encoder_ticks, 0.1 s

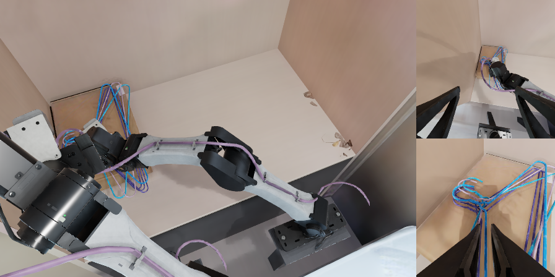R joints 53 145 120 -18 20 17, 440 274 115, 68 34 -65, 45 -89 1, 17. L joints 38 65 105 -83 22 19, 218 299 458, 76 11 -64, 15 -99 1, 89. Camera -110 143 945, 47 -19 -86, -37 -93 0
2649,3703,3414,1841,2277,2245,17,2475,2790,3237,1103,2299,2264,89

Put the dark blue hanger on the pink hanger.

2649,3697,3419,1829,2273,2242,17,2475,2790,3237,1103,2299,2264,90
